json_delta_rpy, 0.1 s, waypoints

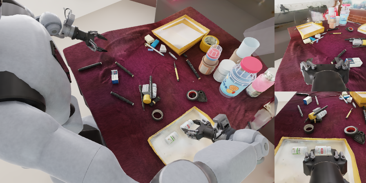R 527 -247 31, -16 60 -78, 97 26 0, 62. L 306 324 108, 79 -23 -57, -28 -96 -2, 90. Camera 204 -408 801, 19 47 -86, 93 -37 0

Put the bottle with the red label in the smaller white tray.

{"right": {"position": {"x": 0.8, "y": 0.1, "z": -4.2}, "rotation": {"roll": 0.1, "pitch": -0.2, "yaw": -0.2}, "grip": 0.84}}
